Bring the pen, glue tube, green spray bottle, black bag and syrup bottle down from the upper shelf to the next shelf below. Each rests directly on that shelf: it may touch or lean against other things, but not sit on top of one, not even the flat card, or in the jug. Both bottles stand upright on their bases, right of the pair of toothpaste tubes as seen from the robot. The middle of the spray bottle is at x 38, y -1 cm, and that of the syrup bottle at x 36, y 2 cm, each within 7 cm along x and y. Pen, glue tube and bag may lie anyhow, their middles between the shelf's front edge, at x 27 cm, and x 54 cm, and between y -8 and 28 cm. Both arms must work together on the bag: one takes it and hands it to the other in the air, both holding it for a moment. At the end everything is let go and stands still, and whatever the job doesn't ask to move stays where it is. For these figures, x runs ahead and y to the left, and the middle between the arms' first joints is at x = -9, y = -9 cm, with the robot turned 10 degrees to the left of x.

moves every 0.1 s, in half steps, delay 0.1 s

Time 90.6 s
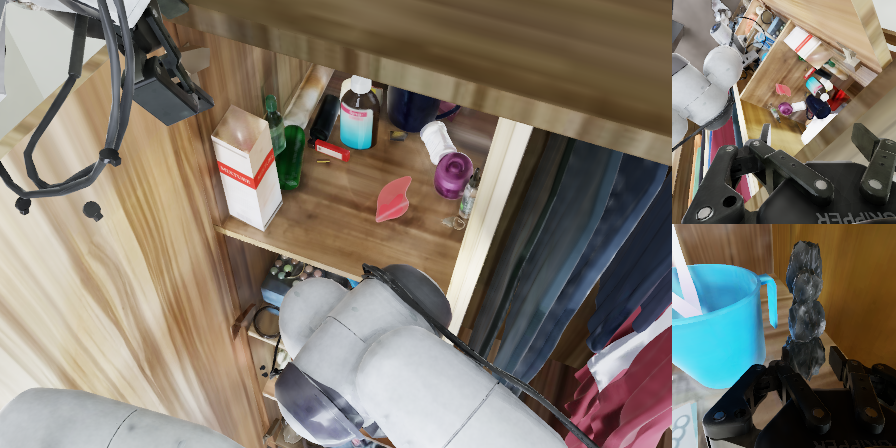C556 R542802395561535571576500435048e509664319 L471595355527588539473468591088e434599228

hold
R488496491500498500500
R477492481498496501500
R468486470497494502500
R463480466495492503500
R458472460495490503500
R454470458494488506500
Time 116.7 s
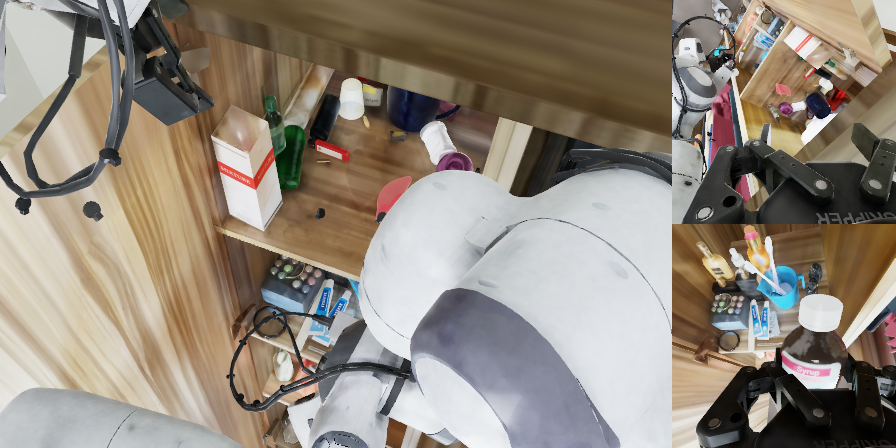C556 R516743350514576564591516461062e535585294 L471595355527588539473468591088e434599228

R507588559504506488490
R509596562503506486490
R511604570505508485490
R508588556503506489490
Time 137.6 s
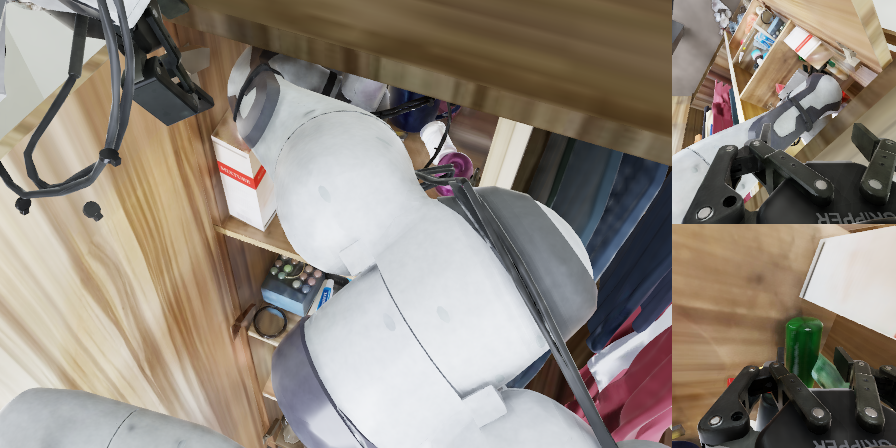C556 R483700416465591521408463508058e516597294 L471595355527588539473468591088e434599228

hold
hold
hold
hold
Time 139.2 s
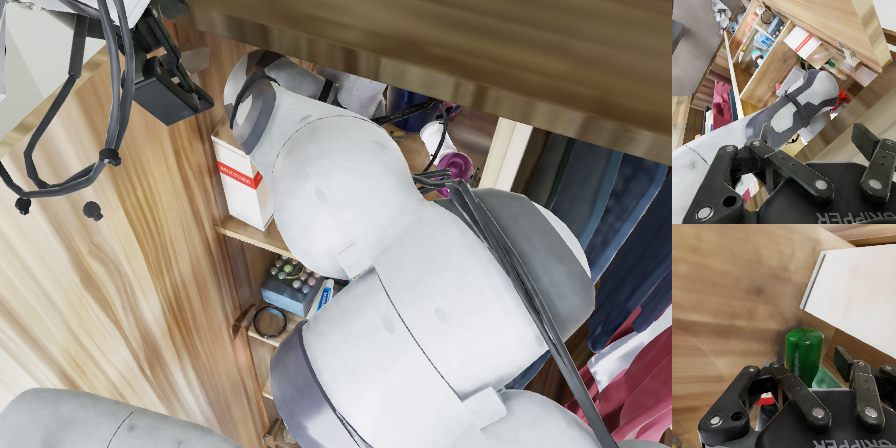C556 R482703414466592520407463508058e516597293 L471595355527588539473468591088e434599228

R495526526
R495520526
R493518527
R492516526505502504500
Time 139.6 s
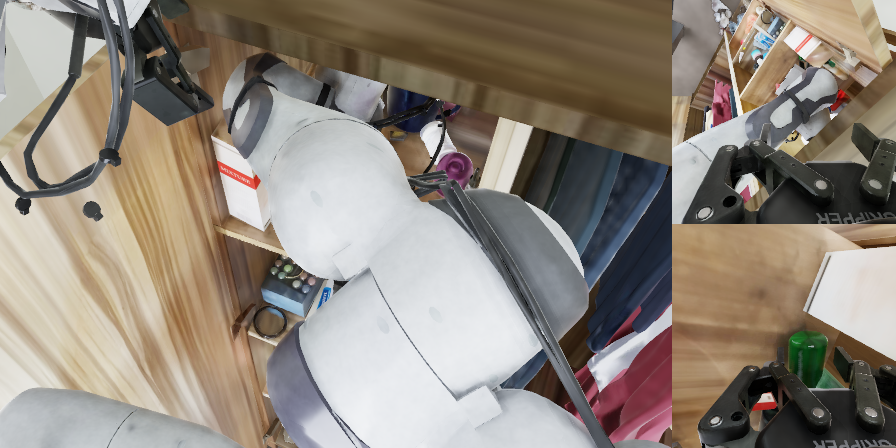C556 R482704414466592520407464508058e515598294 L471595355527588539473468591088e434599228

R491514524
R493512520503500501460
R494506513503500501460
R495500508503500501460
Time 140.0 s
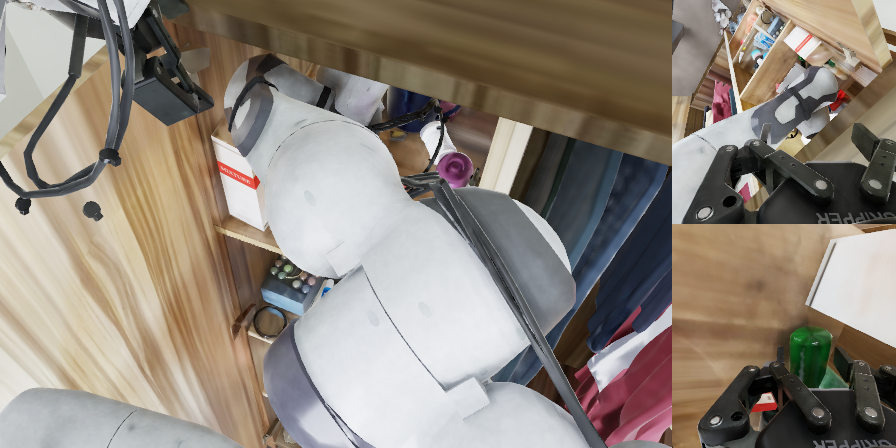C556 R481707417465591521407463508044e514600295 L471595355527588539473468591088e434599228

R496496500501500502460
R500496496500500500464
R501496495500500500464
R501496495500500500464
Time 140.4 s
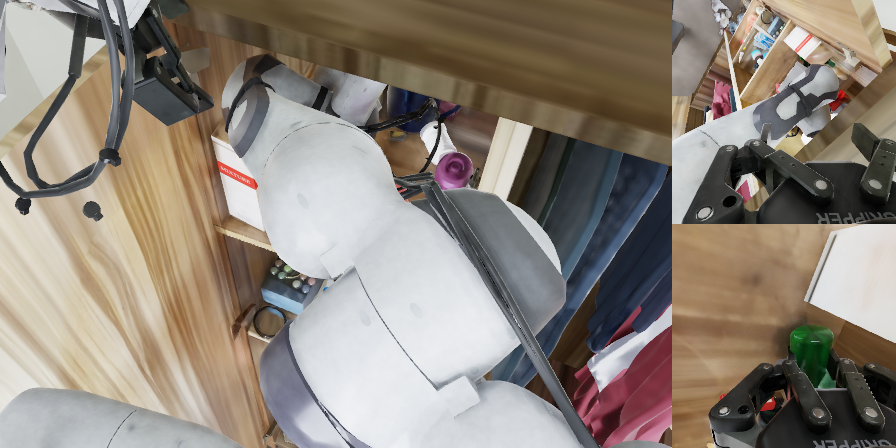C556 R481707418465591522407463508036e513601296 L471595355527588539473468591088e434599228

R501496495
R501496495
R501496495
R501496495
R506486494
R509476492
R512466488
R512460486
R510468482
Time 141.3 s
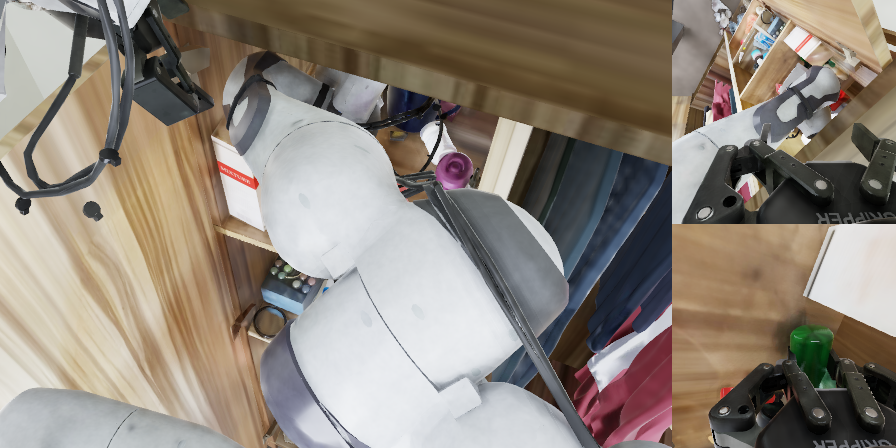C556 R481705419465591523408462508036e514600295 L471595355527588539473468591088e434599228

R511478479
R511490479495498499490
R511496479493498497490
R510498482495496496490
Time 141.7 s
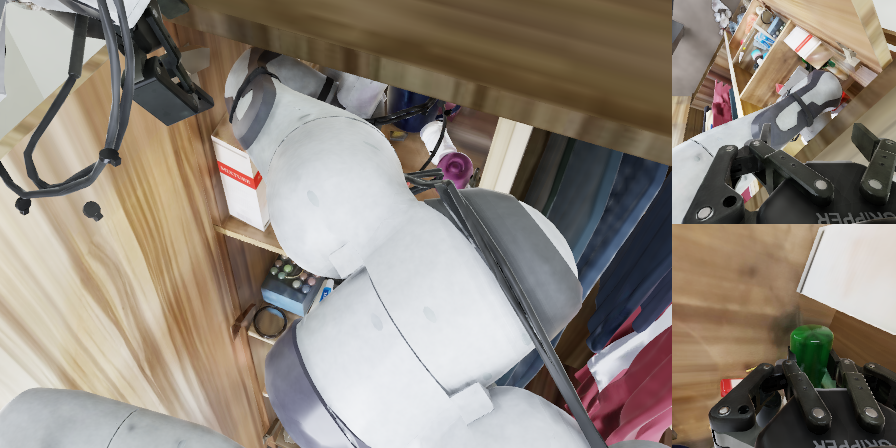C556 R482702419464590524408461508036e515598294 L471595355527588539473468591088e434599228

R509496483495496496490
R507494484
R504494488
R502496492
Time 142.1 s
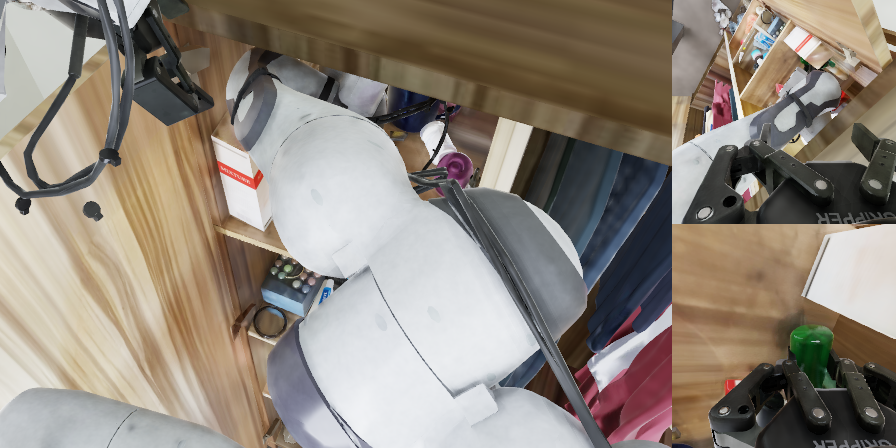C556 R483701417465591522407463506036e515597294 L471595355527588539473468591088e434599228

hold
hold
hold
R498502504
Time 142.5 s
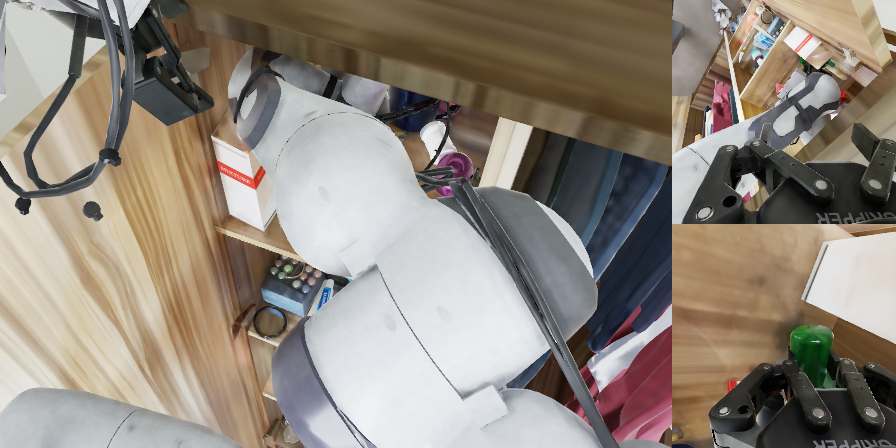C556 R483701416465591521408463507036e516597293 L471595355527588539473468591088e434599228

R499502503
R500502504
R500502504
R500502504
R500502504
R500502504
R500502504
R500502504
R500502504
R500502504
R500502504
R500502504
R508492505509504499490
R515482502515508498490
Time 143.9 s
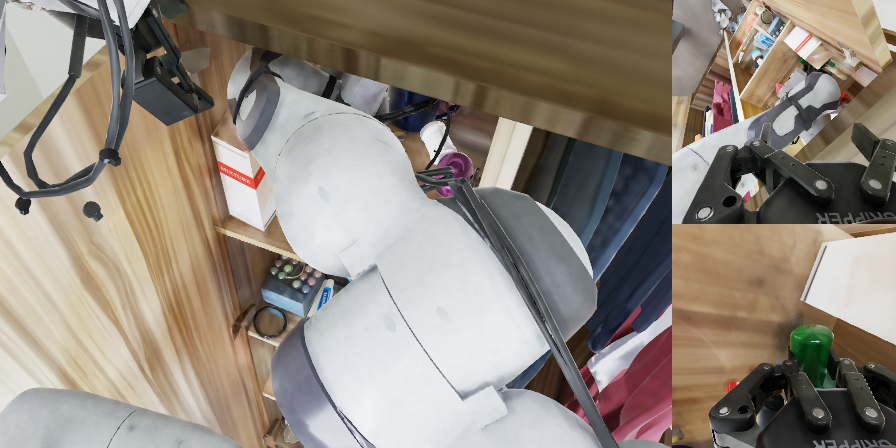C556 R483701416465591522408463507036e516596293 L471595355527588539473468591088e434599228

R528476504521514499490
R534474498520518502490
R544476499517526506490
R550476503518532510490
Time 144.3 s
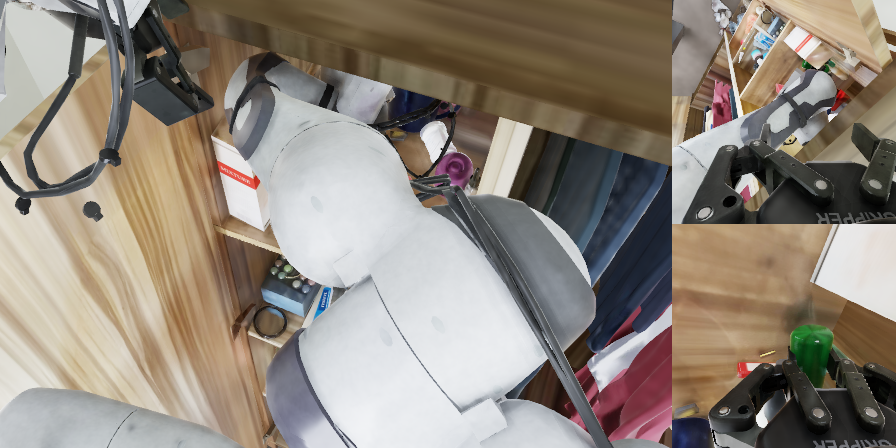C556 R488698420471589534407466511036e515596291 L471595355527588539473468591088e434599228

R561476505516540511490
R569480506515546514490
R571486474507548512490
R569494445501548509490
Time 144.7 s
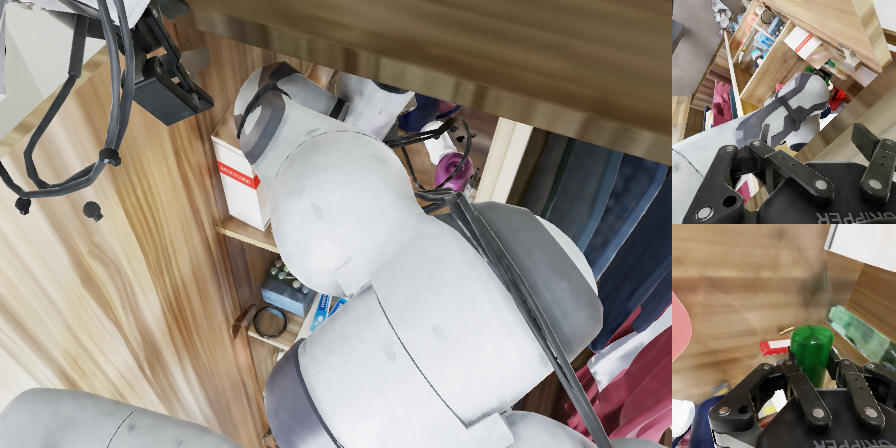C556 R498695424478585547411462527036e515594288 L471595355527588539473468591088e434599228

R546498440498534508490
R531502419492526507490
R524508404488520503490
R527510398485518502490
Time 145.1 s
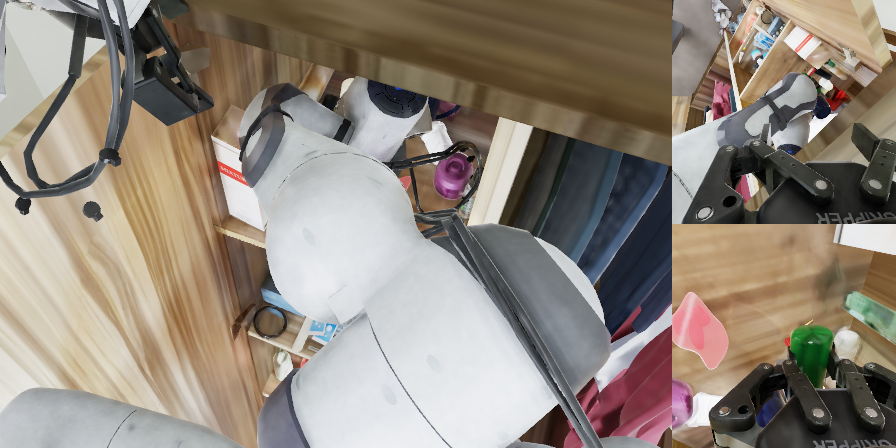C556 R504695416485586549418462542036e515592281 L471595355527588539473468591088e434599228

R525514385482514501490
R522518380479512501490
R520522377478510502490
R517526376476508503490
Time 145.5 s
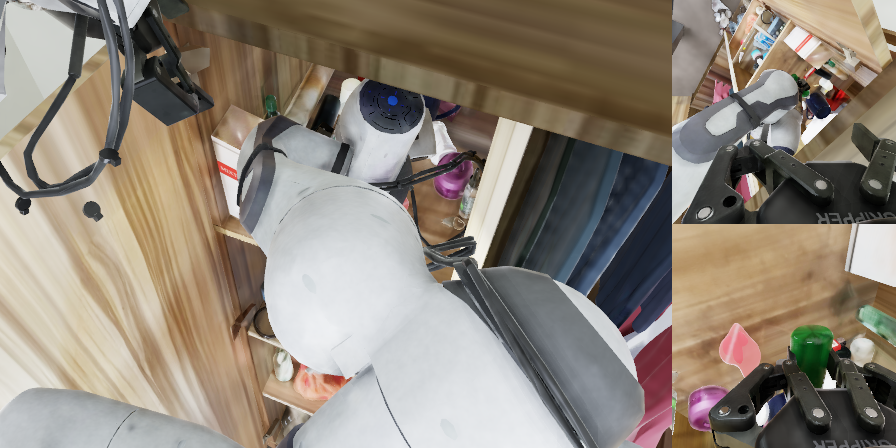C556 R506694403490589544421466551036e516589271 L471595355527588539473468591088e434599228

R518530378476508503490
R517532392478506502490
R516534402479506501490
R514534415483504499490
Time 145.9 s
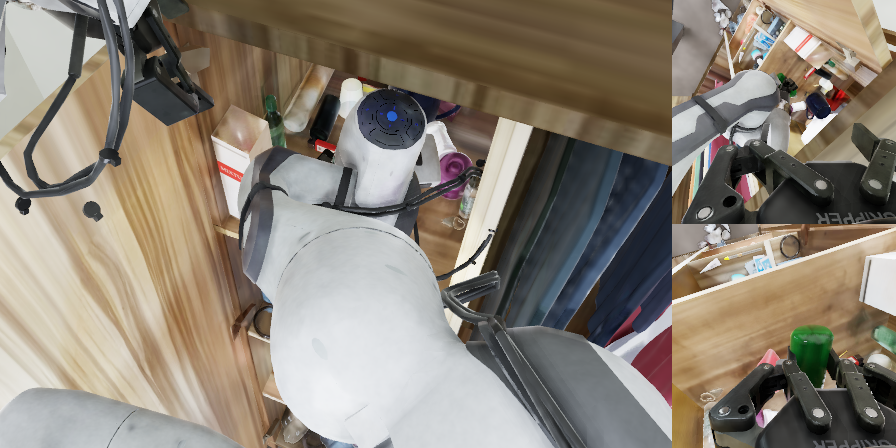C556 R507696390492593537423471557036e518587262 L471595355527588539473468591088e434599228

R516534425486504499490
R518530436487504498490
R519534449489502497490
R517538462492502498490
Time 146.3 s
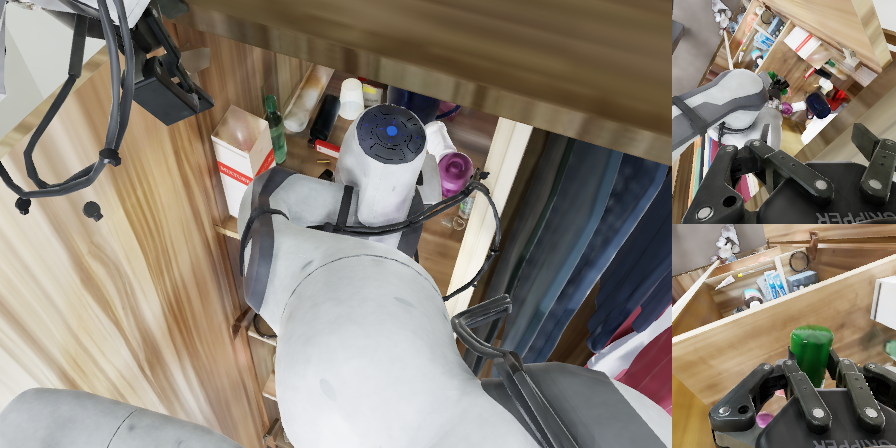C556 R507698383492594533424473559036e519586258 L471595355527588539473468591088e434599228

R518540471492502498490
R515540475492502498490
R513542478495500499490
R513544483
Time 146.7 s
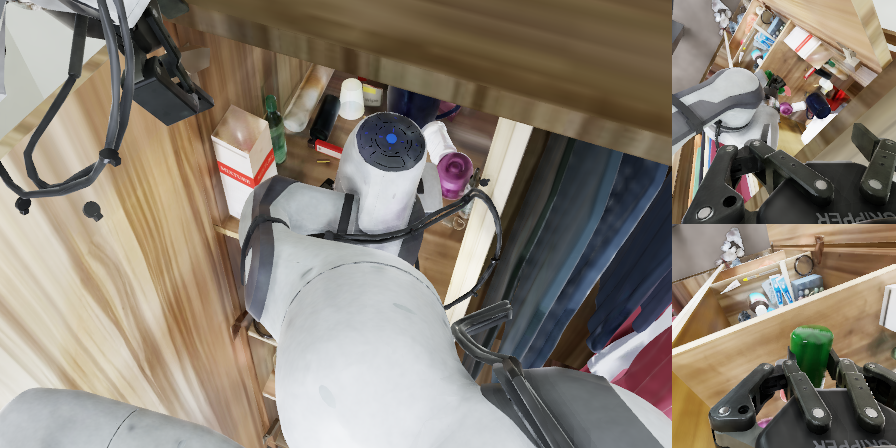C556 R508700381493595531424474560036e519586257 L471595355527588539473468591088e434599228

R514540485
R513532487
R512526486
R511522487
